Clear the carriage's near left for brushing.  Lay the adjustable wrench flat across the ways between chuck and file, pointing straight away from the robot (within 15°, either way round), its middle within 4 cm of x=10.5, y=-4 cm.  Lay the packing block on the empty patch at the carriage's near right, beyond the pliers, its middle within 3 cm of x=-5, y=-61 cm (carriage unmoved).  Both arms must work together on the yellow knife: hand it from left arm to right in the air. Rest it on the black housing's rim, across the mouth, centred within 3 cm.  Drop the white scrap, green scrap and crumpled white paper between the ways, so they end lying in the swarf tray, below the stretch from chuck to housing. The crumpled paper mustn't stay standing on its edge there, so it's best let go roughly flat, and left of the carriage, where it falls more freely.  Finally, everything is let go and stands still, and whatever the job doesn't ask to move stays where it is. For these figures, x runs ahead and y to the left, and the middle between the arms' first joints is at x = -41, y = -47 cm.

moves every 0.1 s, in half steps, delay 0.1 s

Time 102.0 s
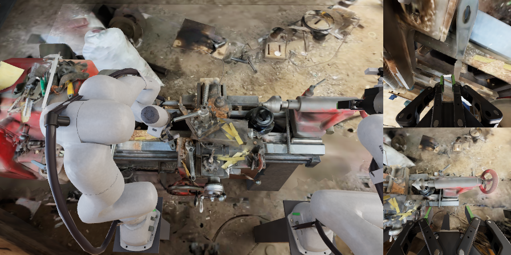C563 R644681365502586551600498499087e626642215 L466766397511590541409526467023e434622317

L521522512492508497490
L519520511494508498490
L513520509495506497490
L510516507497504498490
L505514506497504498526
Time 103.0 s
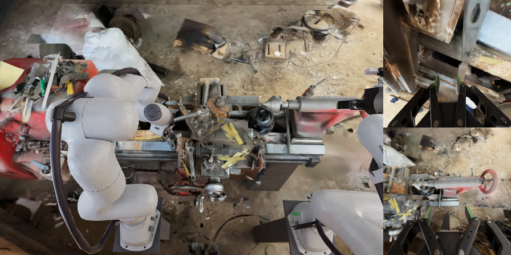C563 R644681365502586551600498499087e626642215 L470768398512591539408525469049e436624320

L500508503
hold
hold
L498496499
L498494499
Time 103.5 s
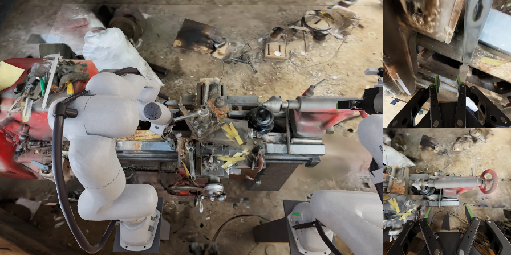C563 R644681365502586551600498499087e626642215 L470770399514592537408526470049e436625323

L498494499
L498494499
L497494498
L497494498
L497494498
L498494499
L498494499
L500494497
L500496497
L500496497
L498498496
L499500494
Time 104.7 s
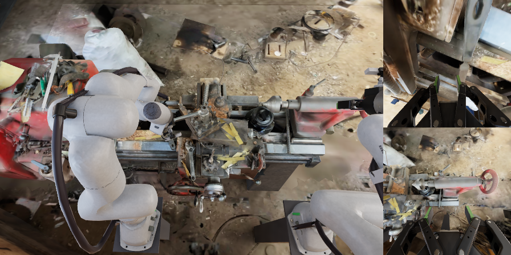C563 R644681365502586551600498499087e626642215 L470769399514592538408526470049e436625322

L499500494
L499502494
hold
hold
hold
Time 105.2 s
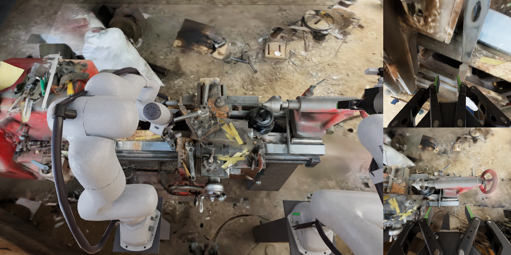C563 R644681365502586551600498499087e626642215 L470769398514592537408526470049e436625322

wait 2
L492490477498504499500
L483482451496510499500
L462472433498510506500
L442462427502510511500
L434458431506506516500
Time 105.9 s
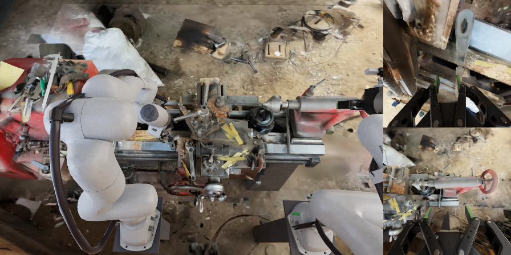C563 R644681365502586551600498499087e626642215 L468768393514592535407525472049e435623318

L426458449514498525500
L414460468521492532500
L436472486520492527500
L435490495521494525500
L429506503521492522500
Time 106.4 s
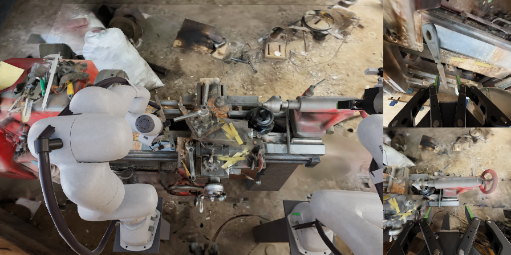C563 R644681365502586551600498499087e626642215 L453763385499591542405513471049e435617304

L424520510521490522500
L430534512519492518500
L439540513518496513500
L452546512514498508500
L462548515509498504500
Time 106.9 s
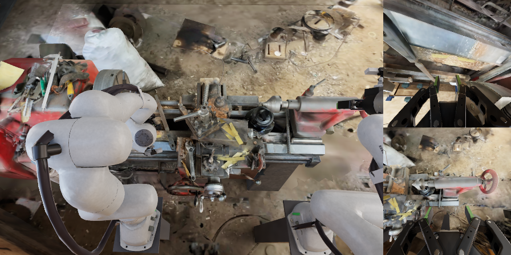C563 R644681365502586551600498499087e626642215 L438766385485583554405503468049e436617302

L472548515505500503500
L477544515
L480540515503500502500
L481536516
L481532516
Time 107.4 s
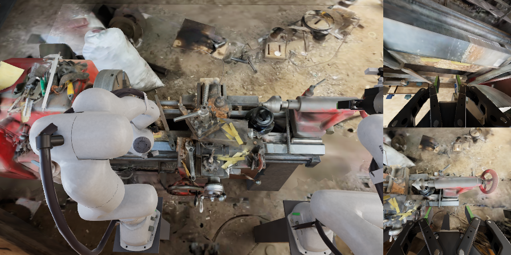C563 R644681365502586551600498499087e626642215 L433770385482580557405501469049e435618306

L482532514503498500500
L482532514
L485530514
L489528512
L493524513
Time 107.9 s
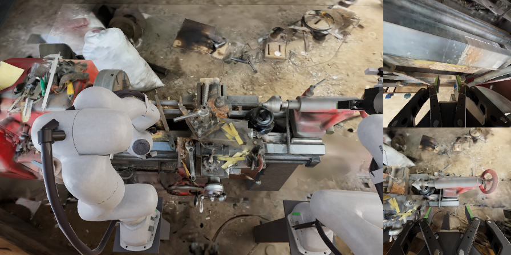C563 R644681365502586551600498499087e626642215 L431773385481579558405500468049e435619309

L495520514
L497518515
L497518515
L497518515
L500518514
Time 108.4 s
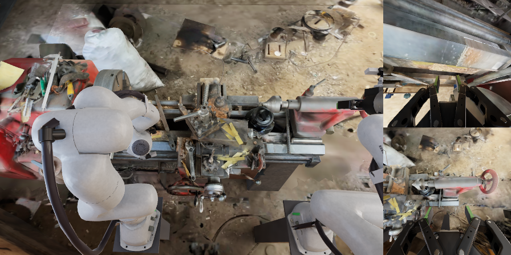C563 R644681365502586551600498499087e626642215 L430774385481579558405501468049e435619310

L502516514
L505510511
L505504506
L506498502
L506494499
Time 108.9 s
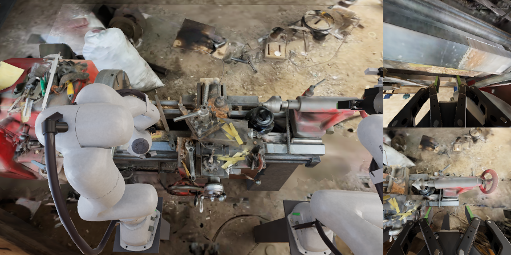C563 R644681365502586551600498499087e626642215 L429776387481580557405501467049e434621314

L504492498
L501492498
L500492497
L498492496
L498492496
L500492497
L500492497
L497500500502502501500
L495504504
L494510505
